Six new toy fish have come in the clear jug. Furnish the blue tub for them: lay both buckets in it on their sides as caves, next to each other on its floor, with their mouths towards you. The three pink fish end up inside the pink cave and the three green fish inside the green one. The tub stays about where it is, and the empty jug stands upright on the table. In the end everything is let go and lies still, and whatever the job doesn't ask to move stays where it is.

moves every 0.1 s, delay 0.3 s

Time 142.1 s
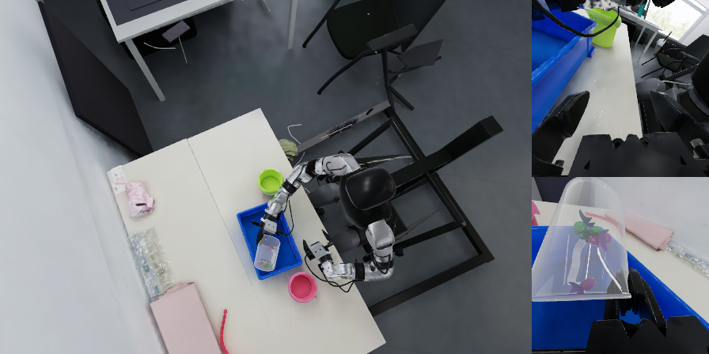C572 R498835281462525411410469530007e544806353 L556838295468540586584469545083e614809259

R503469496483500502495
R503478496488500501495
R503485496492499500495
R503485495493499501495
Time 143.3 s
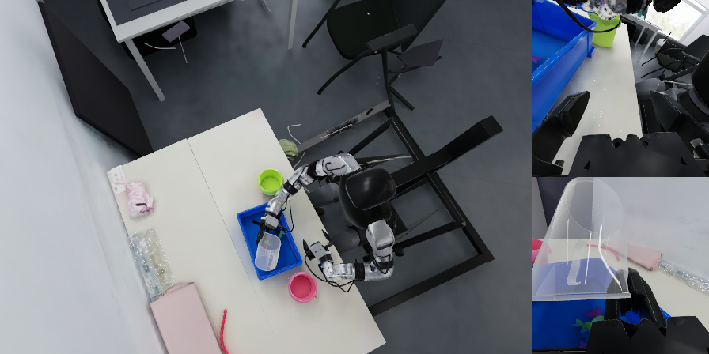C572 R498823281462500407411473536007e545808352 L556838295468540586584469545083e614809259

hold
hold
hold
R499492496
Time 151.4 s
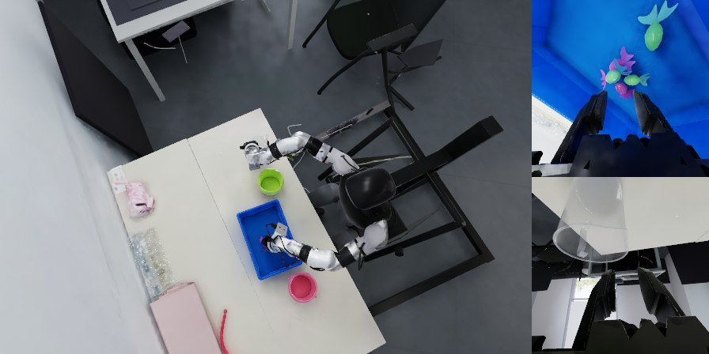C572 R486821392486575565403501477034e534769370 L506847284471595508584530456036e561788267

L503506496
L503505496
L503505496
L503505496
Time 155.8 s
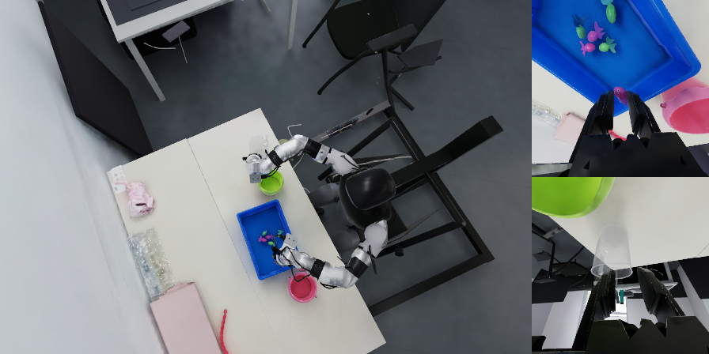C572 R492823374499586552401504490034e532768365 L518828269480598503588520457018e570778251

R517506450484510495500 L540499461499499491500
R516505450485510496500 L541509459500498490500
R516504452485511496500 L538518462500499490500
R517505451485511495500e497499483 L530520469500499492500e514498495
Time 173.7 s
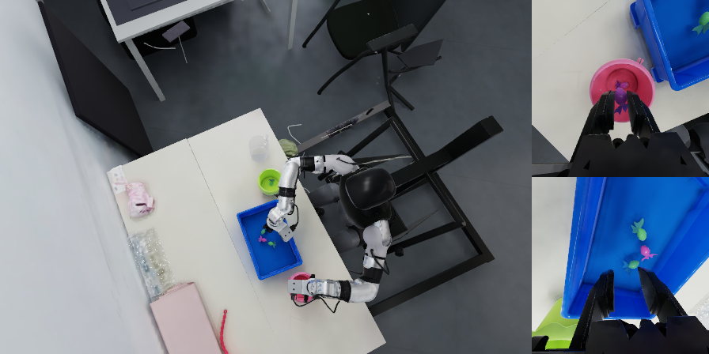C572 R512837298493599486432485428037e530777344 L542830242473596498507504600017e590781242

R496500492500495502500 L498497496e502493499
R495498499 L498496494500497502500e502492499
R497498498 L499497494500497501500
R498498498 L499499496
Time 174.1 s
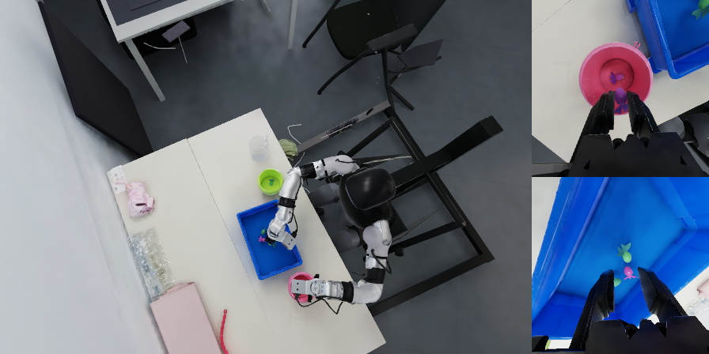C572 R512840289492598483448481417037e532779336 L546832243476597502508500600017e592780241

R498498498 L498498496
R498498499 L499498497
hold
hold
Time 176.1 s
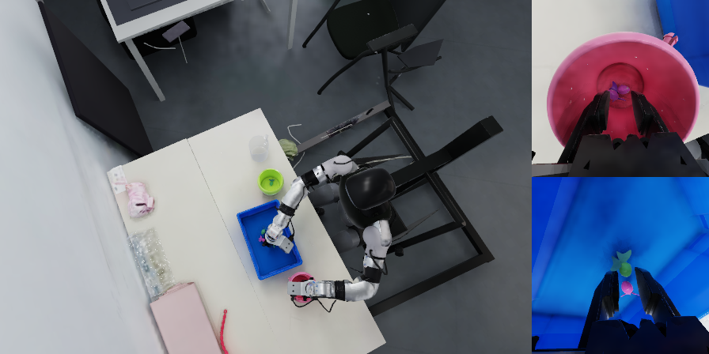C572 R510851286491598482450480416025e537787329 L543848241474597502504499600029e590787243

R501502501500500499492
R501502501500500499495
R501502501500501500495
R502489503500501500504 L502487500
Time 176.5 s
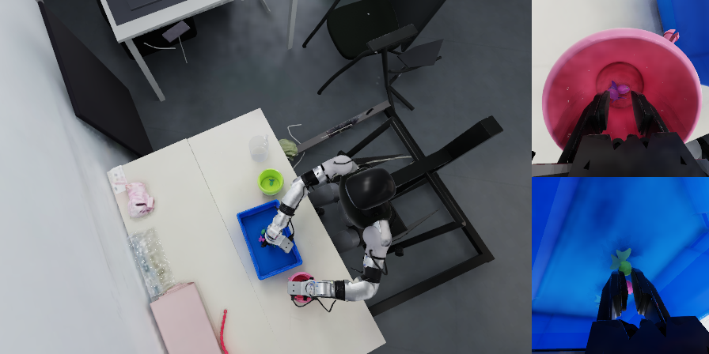C572 R510851286491598483450480416015e537787329 L543848241475597502505499600029e590787243

R503476504 L505474500
R504462502 L507463501
R506454495 L505459504
R505459495 L504466504
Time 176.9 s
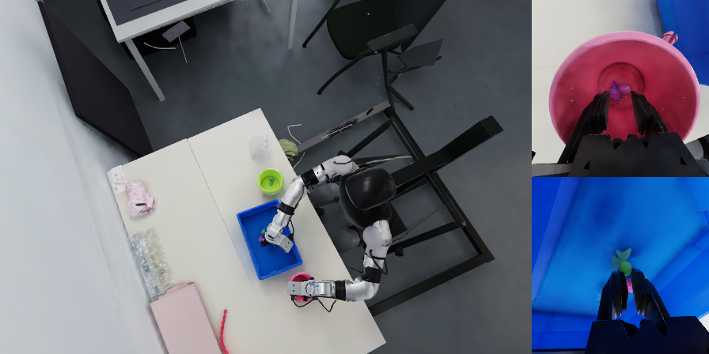C572 R509850288490598483449480416015e536786330 L543846241474597500505501600029e591786243

R505467496 L503473504
R504480496 L502485503e500487498
R502488496 L501493503e500490499
R501493495 L503500502
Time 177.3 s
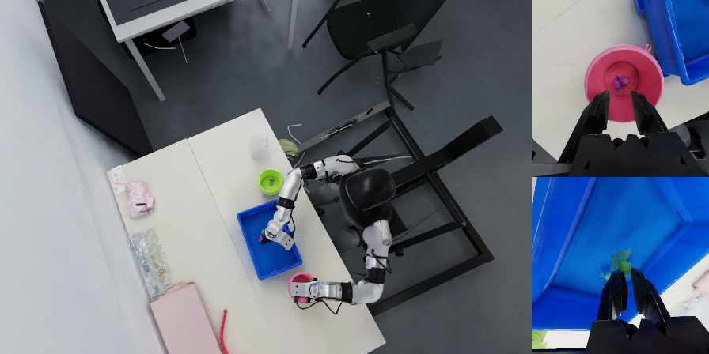C572 R510837288490598484449481416015e532778335 L544834240474597500505501600029e592780241

R500494495 L502502503
R500494496
R500494495 L501500502
R500495497
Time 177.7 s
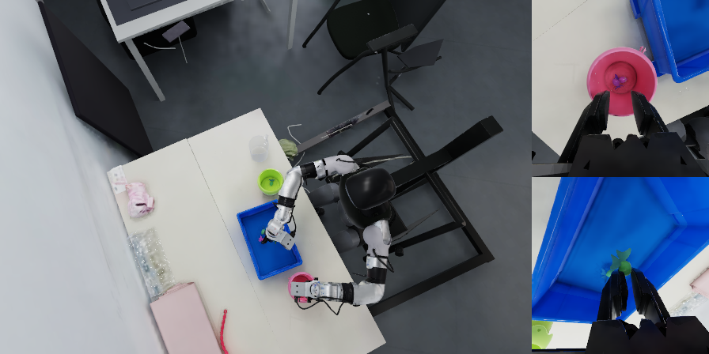C572 R511835288490598485449482416015e531776336 L544831241474597500505501600029e592777241

R500497498
hold
hold
hold
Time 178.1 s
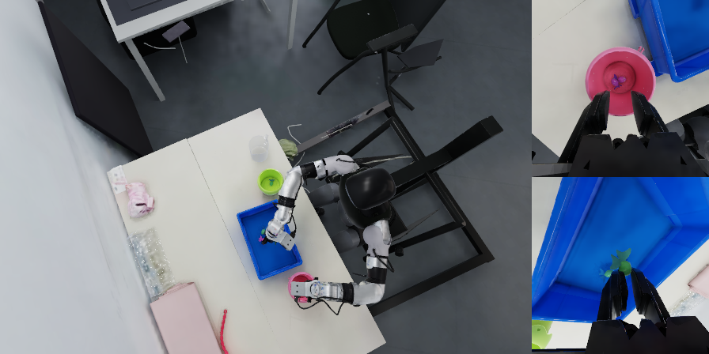C572 R511833287491598483449481416015e531775336 L545831241474597501505500600029e592777241

R500497515501500499500 L488496515501508504500
R500495531502500498500 L475492530503516508500
R501493542503499498500 L466492541503520511500
R506495542504498497500 L466494541502520511500
R507496544505497497500 L466501542502518510500
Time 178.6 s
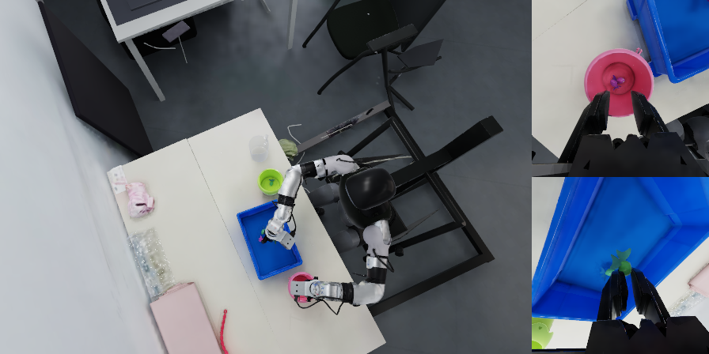C572 R510832290491598483448481417015e531774338 L543830244472596504509499600029e591777241

R507496545505498496500 L464506542502517510500
R506495545504498496500 L464512542501515509500
R506495544504498496500 L464514539500513508500
R506495547504498496500 L466515536500510507500
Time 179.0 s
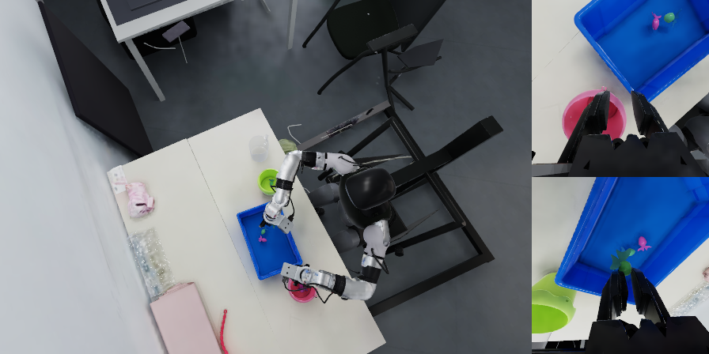C572 R509829306492599487447485416015e529770352 L531829259463592516532496595029e584780244

R506496550505498496500 L467515533500508506500
R506498553505498496500 L469515531499506505500
R506502554505497496500 L470514531499505504500
R505510555505497496500e518503529 L474512526499503503500
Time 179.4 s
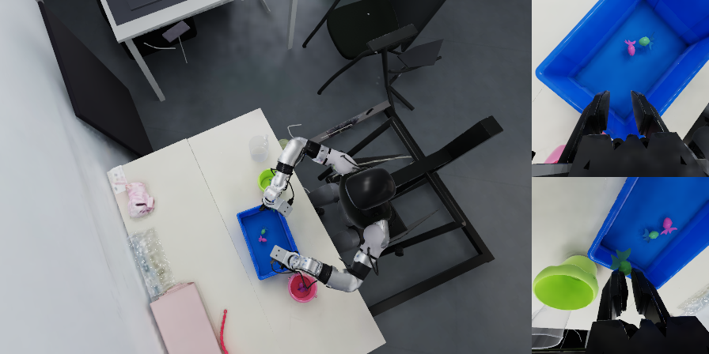C572 R509826323495599491447490416015e532766365 L519835274459588525546496589029e574785250

R504517554505497496500 L476510521498502503500
R501515545504498498500 L485506511498501502500
R499510536503498500500 L492502504
R501508521503499499500 L496498500
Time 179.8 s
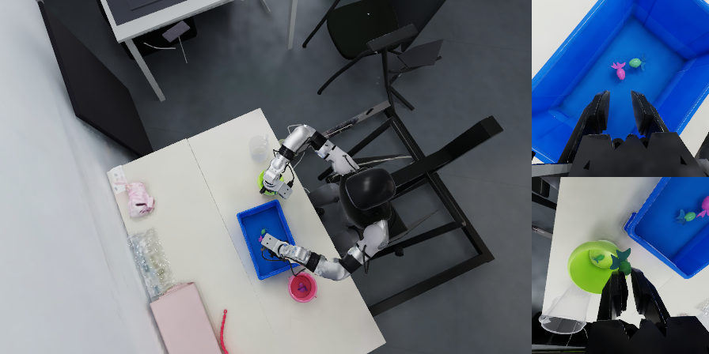C572 R510827342500600496447497415015e538765376 L510840285458586528551497586029e567788259

R502507512 L497497502
R501505505 L497497502
R501504505 L497497502
R502504505 L498498502
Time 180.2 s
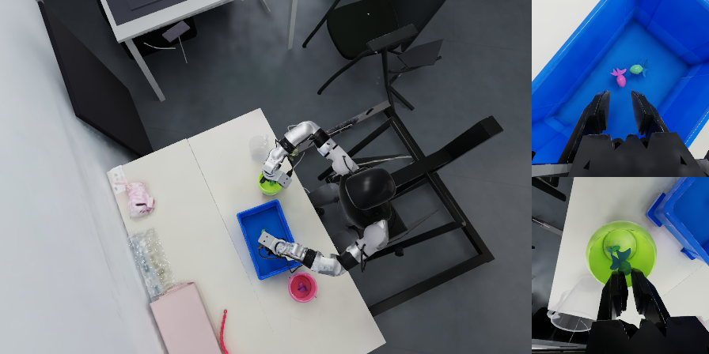C572 R510829352501600499448499414015e541765380 L507842286457586527550498586029e564789262

R502504504 L499499502
R502503503
R501502502
hold
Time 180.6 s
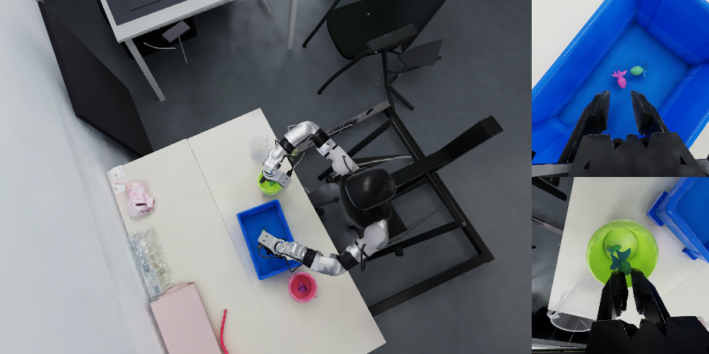C572 R510829353501600500448500414015e541765380 L507841286457586527551499586029e564788262

hold
hold
hold
R499514500 L496509502500501500508
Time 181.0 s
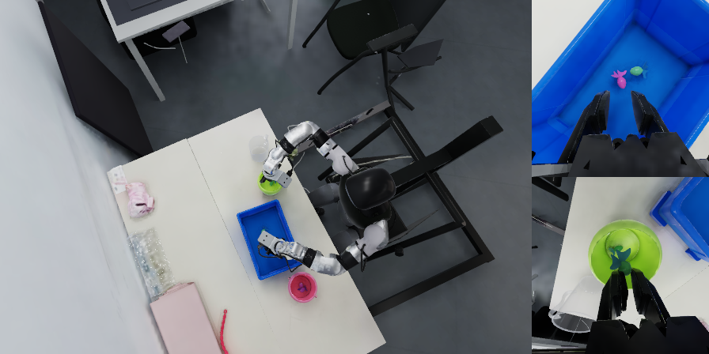C572 R510830353502600501448501414015e541766380 L507841287456586527551499586029e564789263

R498528500 L492518504500501500508
R498536500 L490524504
R496535501 L490524499
R496529502 L492522498
R497525502 L493521498
R498514502500500501517 L495514495499499500494
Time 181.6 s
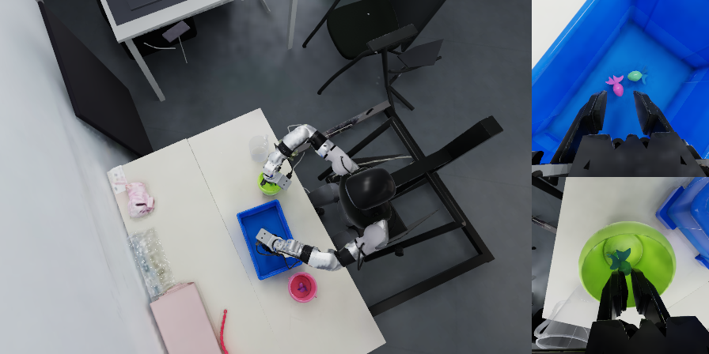C572 R511840353503600500449502414015e539770378 L504846290457586529553498585036e562790268

R499506501500500501517 L498507493498499500494
R498501501500500501511 L499502492498499500487
L501502496499500500487
L501502497499500500487
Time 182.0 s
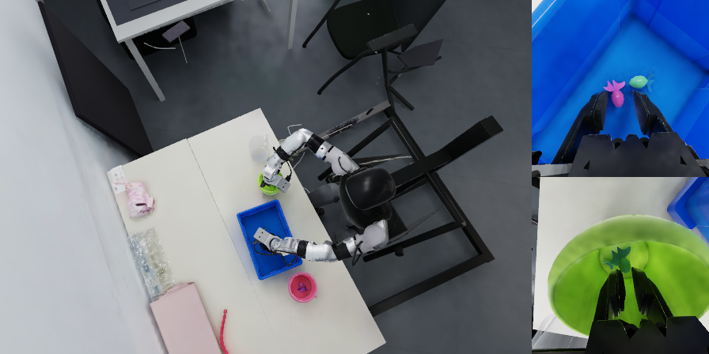C572 R510847353502600500448501414024e537774376 L502852291457585529553498585033e560792274

L501502497499500500488
L502502498499500499490
L502502499500499499491
L502502499500499499494
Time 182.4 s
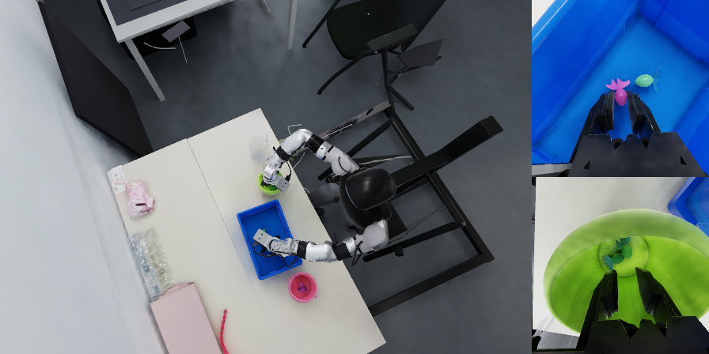C572 R509848353501600500448501414030e537774376 L502852290456585528553499585017e560792274

L501502499500499499494
R500486500 L505490497500499499504
R500473500 L509478494
R501462499 L509463499
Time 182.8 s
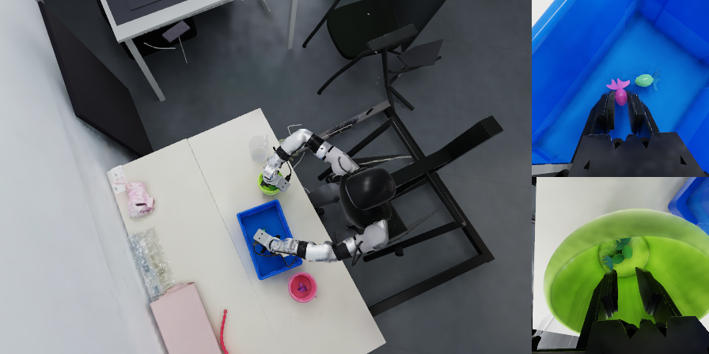C572 R510848353501600500448501414030e537774376 L502852290456585528553500585016e560792273

R503460495 L504455509503502501500
R503466495 L501459510503502501500
R503473495 L500465508503501501500
R502485495 L500478507
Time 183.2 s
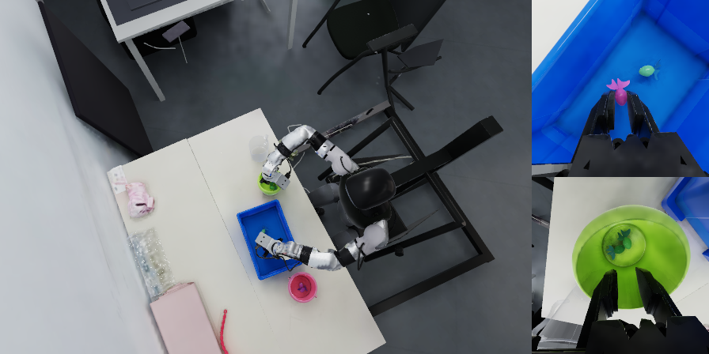C572 R509839355500600502448501415030e539770378 L504845286457587524551501586016e562789266

R501492496 L499487505
R501497496 L497492505
R500497496 L496493504
R500497496 L496493504
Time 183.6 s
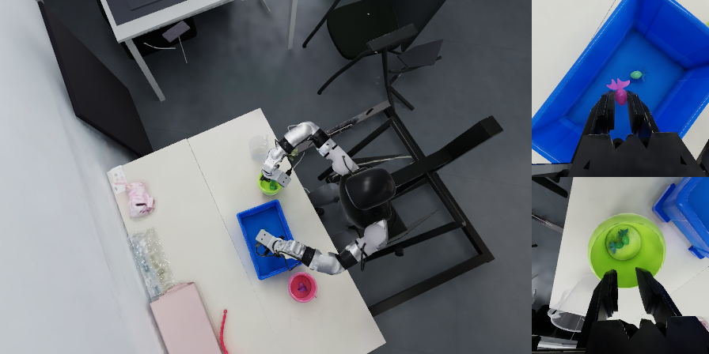C572 R509831354501600502448502414030e541766380 L505836287458587526552500585016e562785263

R499498497 L496494503
L497495503
L498497502
L499498501
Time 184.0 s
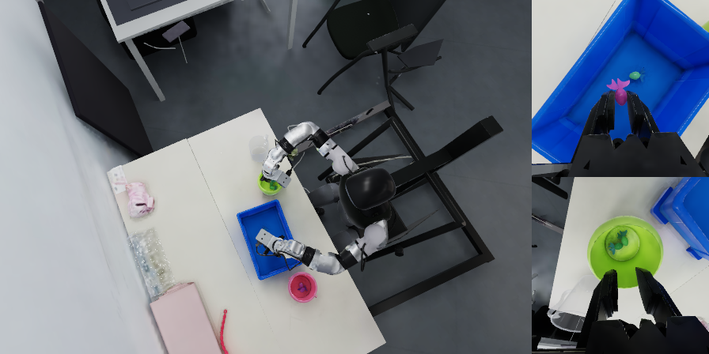C572 R509830354501600501448501414030e541766380 L505836287457587526552500585016e562785263

hold
hold
hold
hold
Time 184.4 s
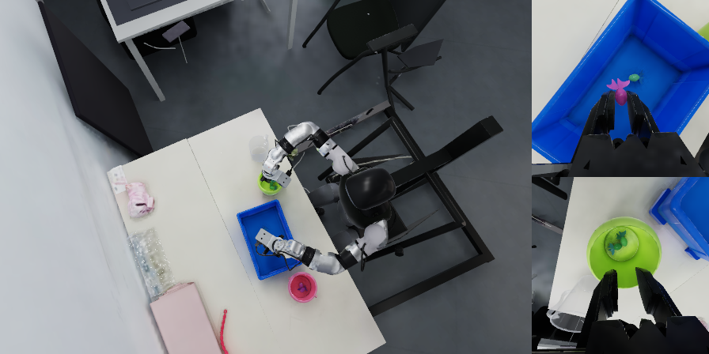C572 R509830353501600500449501414030e541766380 L504835288456586527552499585016e562785263

R499497488496510499500 L510497488498500497500
R497495476492520498500 L520494475496498494500
R496493465488529497500 L528492467495498491500
R496492462487532496500 L530492470496498491500
R495494462487533496500 L529493470496498491500
R495497462487533496500 L529493471497498491500
R495502462487533496500 L529494471496498490500
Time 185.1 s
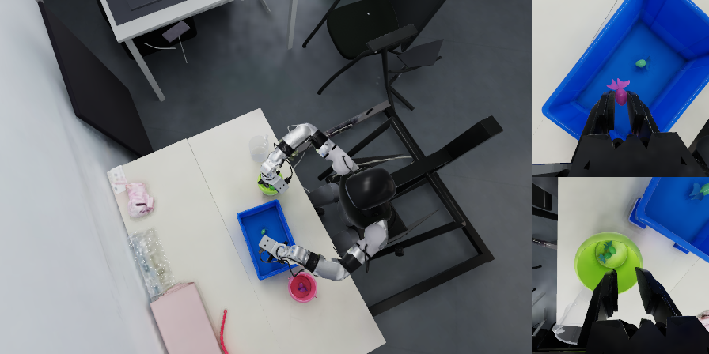C572 R508829345503600491430495428030e539766378 L510832279461589522549500587016e565782257

R494505462487533496500 L529494470496498490500
R495508463487533496500 L529495469496498490500
R494509464487533496500 L530496468496497491500
R492511465488534497500 L532498464495497490500
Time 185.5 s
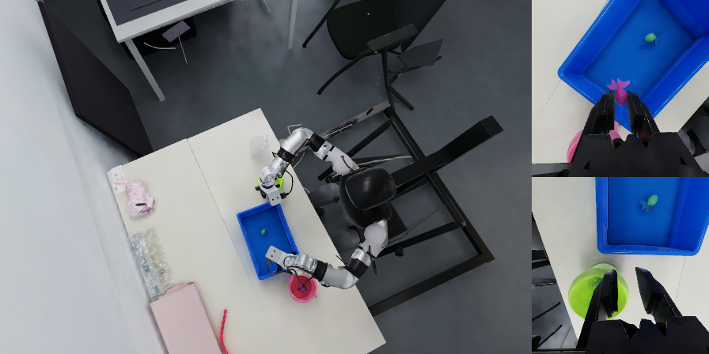C572 R507828331501597474408491461030e536769373 L520829268469594517547500588016e571778251

R492514464488533497500 L534499460494497489500
R492515465488532497500e497534482 L535507456493496489500
R491515466488532497500e501537482 L536515455493496489500
R489511470489529498500 L530517463494497491500
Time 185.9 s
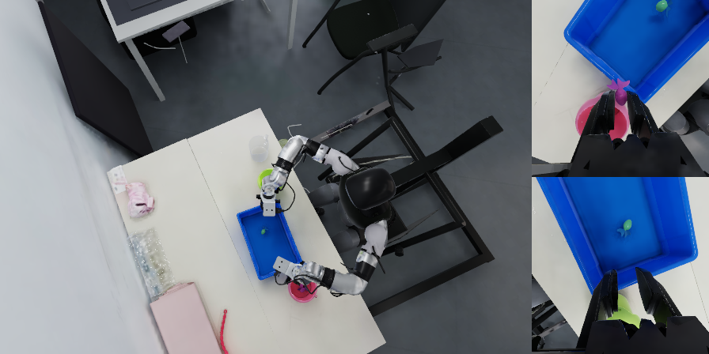C572 R506833317494592461400493499030e533775367 L530826257479597513544498590016e577773246

R488508475490525500500 L524515469494498492500
R491503486494515501500 L514510481496499495500
R494500494497507501500 L508506488497499497500
R495497499 L505504492
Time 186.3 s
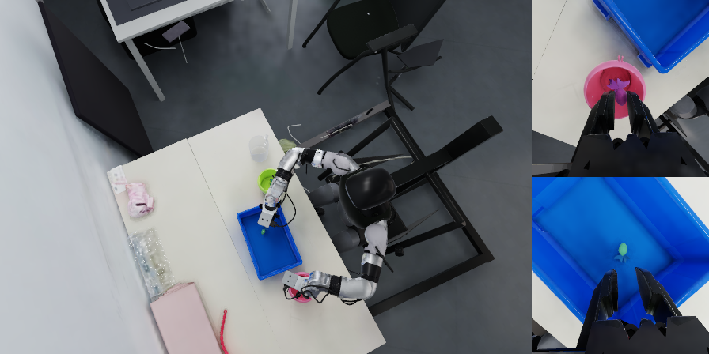C572 R505840305483587454406500535030e533787361 L541829244489599507540498591016e583770243

R498498498 L504504494
R499497498 L504503494
R499497498 L503503494
R500498498 L502502495
